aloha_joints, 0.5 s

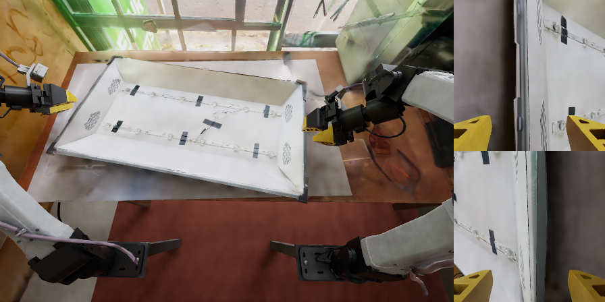R joints -10 107 73 -60 -39 0, 333 -251 81, 6 64 -77, -18 -75 -64, 56. L joints 38 142 125 -80 47 38, 436 483 75, 38 -63 -68, -10 -76 65, 56. Camera 69 -16 564, 39 1 -92, 1 -100 0
[0.656, 2.487, 2.186, -1.401, 0.824, 0.668, 0.60, -0.176, 1.862, 1.274, -1.053, -0.684, 0.006, 0.60]

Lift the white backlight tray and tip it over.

[0.546, 2.615, 2.292, -1.424, 0.749, 0.608, 0.17, -0.081, 2.015, 1.306, -1.011, -0.689, 0.038, 0.17]
